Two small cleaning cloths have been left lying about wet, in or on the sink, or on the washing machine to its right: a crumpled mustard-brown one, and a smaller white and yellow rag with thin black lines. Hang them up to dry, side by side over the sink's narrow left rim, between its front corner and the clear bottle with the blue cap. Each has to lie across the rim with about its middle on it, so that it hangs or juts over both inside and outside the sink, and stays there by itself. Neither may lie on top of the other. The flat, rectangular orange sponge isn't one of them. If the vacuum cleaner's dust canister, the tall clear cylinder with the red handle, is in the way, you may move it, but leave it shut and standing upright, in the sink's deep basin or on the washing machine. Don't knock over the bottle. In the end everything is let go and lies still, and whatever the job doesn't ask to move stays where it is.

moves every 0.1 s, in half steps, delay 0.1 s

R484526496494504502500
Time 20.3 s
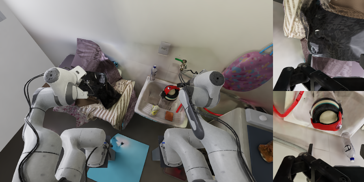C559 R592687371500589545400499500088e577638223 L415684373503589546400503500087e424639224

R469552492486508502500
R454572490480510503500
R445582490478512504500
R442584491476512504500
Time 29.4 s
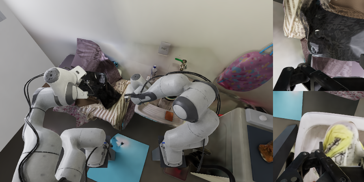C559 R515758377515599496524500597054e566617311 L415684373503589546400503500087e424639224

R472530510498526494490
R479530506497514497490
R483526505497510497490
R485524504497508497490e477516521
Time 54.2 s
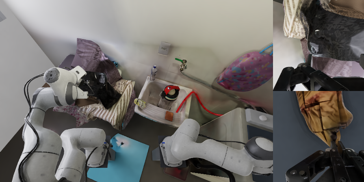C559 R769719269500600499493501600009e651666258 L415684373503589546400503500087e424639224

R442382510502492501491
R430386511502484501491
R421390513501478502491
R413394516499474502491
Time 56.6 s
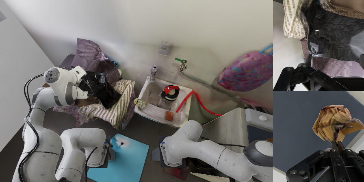C559 R751687273500600500475500597009e639648251 L415684373503589546400503500087e424639224

R504504501
R502504501
hold
hold
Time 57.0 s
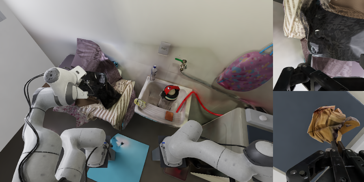C559 R751688273500600500475500597009e639649251 L415684373503589546400503500087e424639224

hold
hold
hold
hold
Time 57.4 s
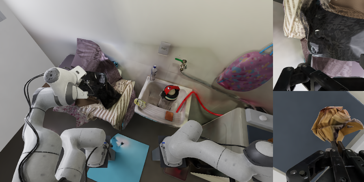C559 R751688273500600501475499597009e639649251 L415684373503589546400503500087e424639224

hold
hold
hold
hold
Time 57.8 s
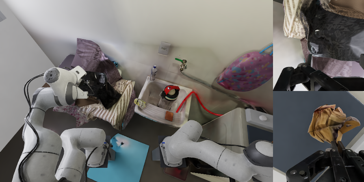C559 R751688273500600501475499597009e639649251 L415684373503589546400503500087e424639224

hold
hold
hold
hold
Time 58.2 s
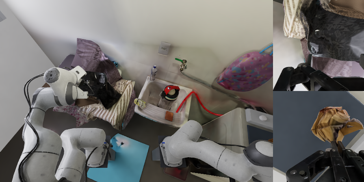C559 R751688273500600501475499597009e639649251 L415684373503589546400503500087e424639224

hold
hold
hold
hold
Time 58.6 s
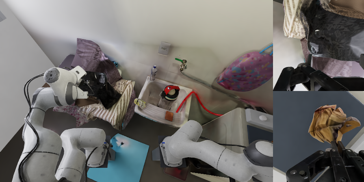C559 R751688273500600501475499597009e639649251 L415684373503589546400503500087e424639224

hold
hold
hold
hold
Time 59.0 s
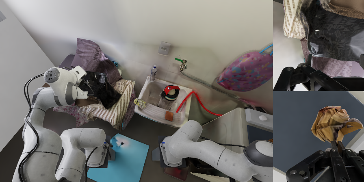C559 R751688273500600501475499597009e639649251 L415684373503589546400503500087e424639224

hold
hold
hold
hold
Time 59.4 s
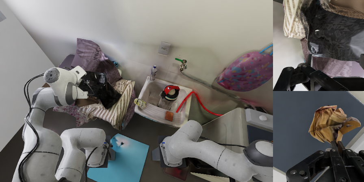C559 R751688273500600501475499597009e639649251 L415684373503589546400503500087e424639224

hold
hold
hold
hold
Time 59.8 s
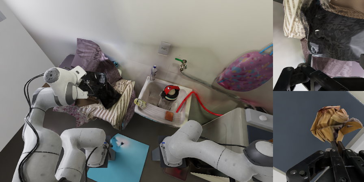C559 R751688273500600501475499597009e639649251 L415684373503589546400503500087e424639224

hold
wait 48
R474496511500492500492
R447494525500484500492
R421492536500476500492
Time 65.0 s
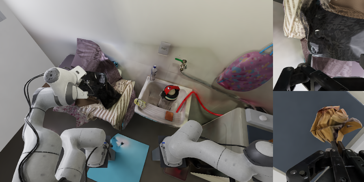C559 R751688274500600501474499597009e638649250 L415684373503589546400503500087e424639224

R425492529499480498492
R417494529498478499492
R410496533499476498492
R401498541499474498492
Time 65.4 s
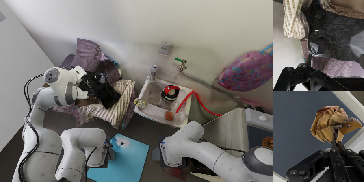C559 R742685278499600501465499594009e632646244 L415684373503589546400503500087e424639224

R420500532499478498492
R418502533498478499492
R413504536499476498492
R404502543499472498492
